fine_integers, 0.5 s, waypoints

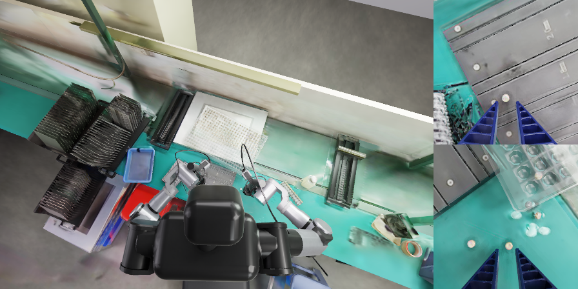R 294 -210 24, 33 23 -92, 58 -81 1, 22. L 333 76 38, 21 -20 -96, -70 -71 0, 24. Camera 20 -39 1330, 38 1 -93, 1 -100 -1
29385,-20989,2354,-28223,-9091,-5918,2195,33285,7607,3769,27763,-11427,4221,2358

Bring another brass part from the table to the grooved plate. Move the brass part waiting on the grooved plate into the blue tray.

29855,-20936,1299,-28275,-8947,-5802,2296,33719,7451,2748,27752,-11432,4112,2292
